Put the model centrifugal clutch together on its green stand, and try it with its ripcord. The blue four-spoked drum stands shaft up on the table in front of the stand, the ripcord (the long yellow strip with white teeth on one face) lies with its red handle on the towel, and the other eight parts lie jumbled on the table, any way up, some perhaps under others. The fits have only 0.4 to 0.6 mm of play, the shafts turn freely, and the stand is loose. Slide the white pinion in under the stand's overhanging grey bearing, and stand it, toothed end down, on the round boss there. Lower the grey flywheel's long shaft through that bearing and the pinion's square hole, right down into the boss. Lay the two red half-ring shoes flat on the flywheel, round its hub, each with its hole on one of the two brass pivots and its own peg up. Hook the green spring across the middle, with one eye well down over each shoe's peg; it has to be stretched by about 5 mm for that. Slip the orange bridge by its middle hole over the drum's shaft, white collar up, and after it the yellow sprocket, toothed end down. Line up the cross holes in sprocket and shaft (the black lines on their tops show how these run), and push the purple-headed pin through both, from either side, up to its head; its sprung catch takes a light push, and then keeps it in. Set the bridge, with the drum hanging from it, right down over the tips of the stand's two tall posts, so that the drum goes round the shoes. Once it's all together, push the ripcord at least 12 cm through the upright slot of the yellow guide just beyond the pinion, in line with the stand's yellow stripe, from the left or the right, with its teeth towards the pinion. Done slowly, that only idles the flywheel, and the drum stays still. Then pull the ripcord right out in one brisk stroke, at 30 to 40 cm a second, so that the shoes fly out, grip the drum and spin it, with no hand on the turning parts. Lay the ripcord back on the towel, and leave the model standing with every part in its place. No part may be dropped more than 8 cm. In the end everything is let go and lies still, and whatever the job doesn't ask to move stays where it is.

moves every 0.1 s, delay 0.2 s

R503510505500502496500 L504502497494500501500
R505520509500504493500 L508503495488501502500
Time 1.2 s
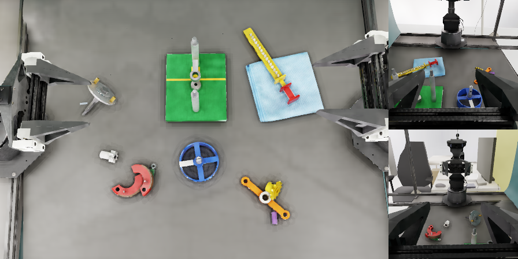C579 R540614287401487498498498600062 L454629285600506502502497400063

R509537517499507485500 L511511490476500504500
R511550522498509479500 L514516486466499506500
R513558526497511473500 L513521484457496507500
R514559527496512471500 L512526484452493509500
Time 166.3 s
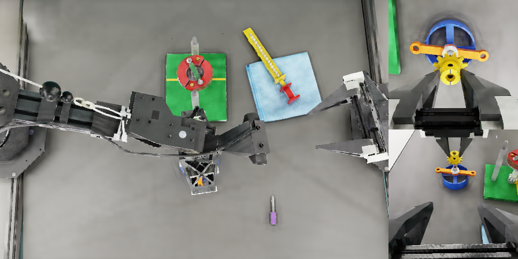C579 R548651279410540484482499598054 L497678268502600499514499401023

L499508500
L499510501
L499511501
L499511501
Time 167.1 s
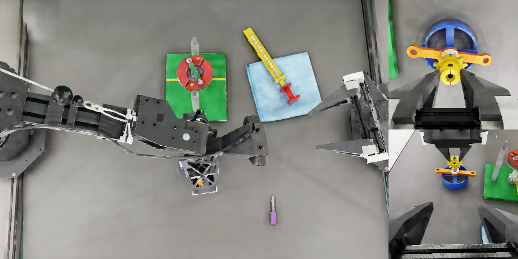C579 R548651279410540484482499598054 L497682268501600499514499401023

L499510501
L499509502
L499508502
L499508501
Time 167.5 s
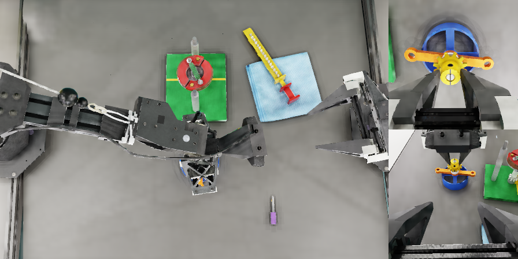C579 R548651279410540484482499598054 L497684268502600499514499401023

L499509502
L498510502
L500500500500500500490
hold
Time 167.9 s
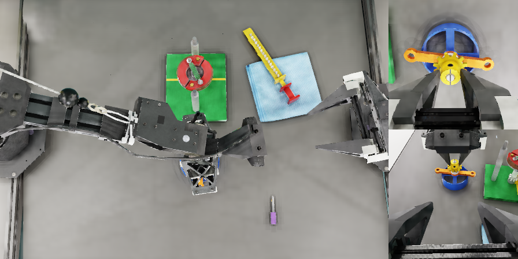C579 R548651279410540484482499598054 L498684268503600499514499401023

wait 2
L500500499
L501501500
L501503498
L500504499
L500505499
L500506500
L500507499
L499508499
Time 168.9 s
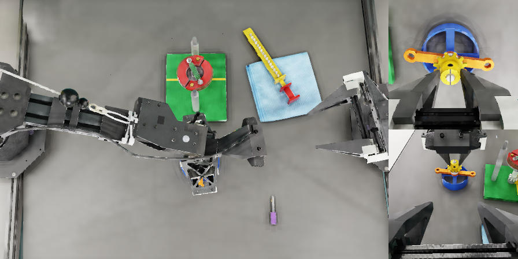C579 R548651279410540484482499598054 L498685268503600499514498401023

L499509499
L499510500
L498510500
L498511500
L497511500
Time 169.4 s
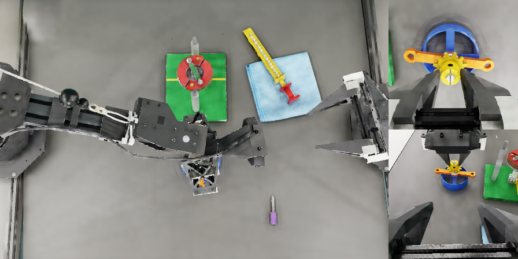C579 R548651279410540484482499598054 L498685268504600499514498401024

L497511500
L497510499
L497510500
L497509500
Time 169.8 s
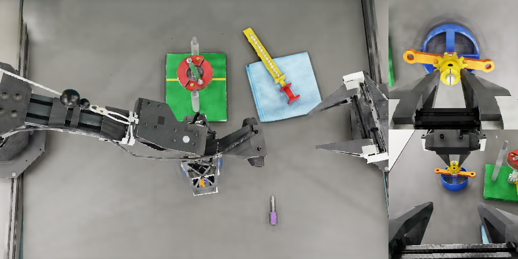C579 R548651279410540484482499598054 L498685268504600499514498401024

L497507500
L500500500
L500500500500500500490
hold
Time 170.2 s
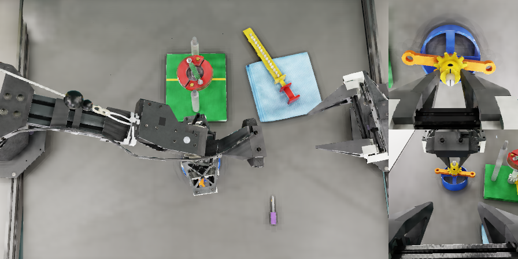C579 R548651279410540484482499598054 L498687268503600499514498401024

hold
L500500500500500500514
L500500500500500500510
L500500500500500500507
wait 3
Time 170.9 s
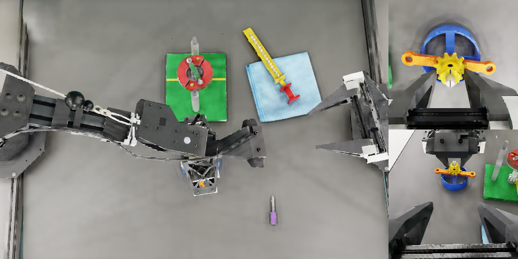C579 R548651279410540484482499598054 L498687268503600499514499401032

L503489499500500498500
L506479499499500496500
L505473499499500497500
L504468499
L503469500500500498500
L504472499
L503481499
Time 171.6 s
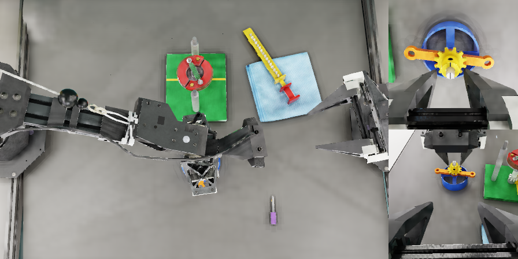C579 R548651279410540484482499598054 L497682268502600499514499401032

L503488499499500498500
L503489500
L504489500
L504490501
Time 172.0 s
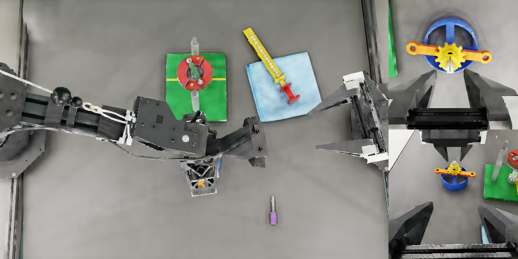C579 R548651279410540484482499598054 L497681268501600499513499401032

L505489502500499497500
L505490500500500497500
L505490500500500497500
L504491501
L503492500
L502494501
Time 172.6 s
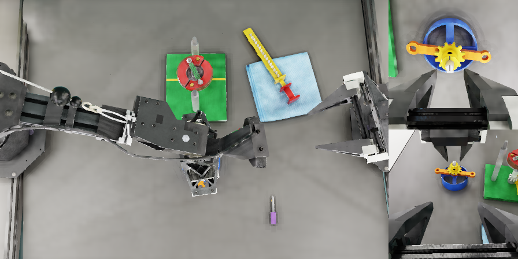C579 R548651279410540484482499598054 L497680268501600499514499401032

L501497500
hold
hold
hold
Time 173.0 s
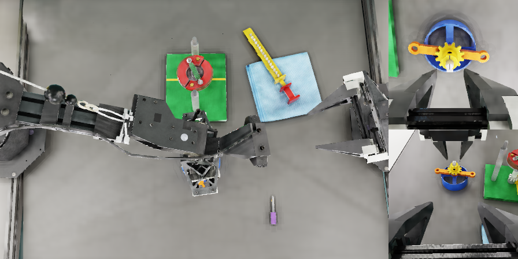C579 R548651279410540484482499598054 L498678268503600499513499401032

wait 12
R498501494503497496500 L496503500503498498500
R496503489505494493500 L493505501507495495500
R496509480510487486500 L490504500513491487506
R496514474513483481500 L489502499518488480506
R496518469516480477500 L489499498517490473508
